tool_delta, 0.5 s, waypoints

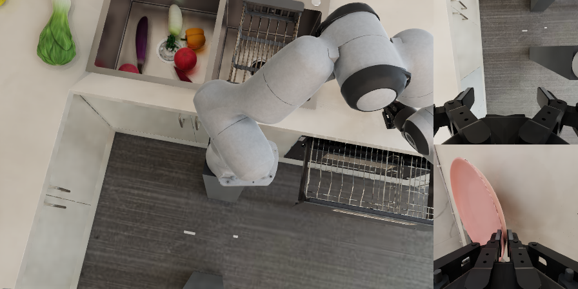R 523 1225 413, -25 64 72, -8 73 -68, 7. L -380 964 -183, 0 100 1, 98 1 -20, 85. Camera 1498, 0 98 22, 100 0 0

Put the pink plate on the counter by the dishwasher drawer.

R514527527501500500493
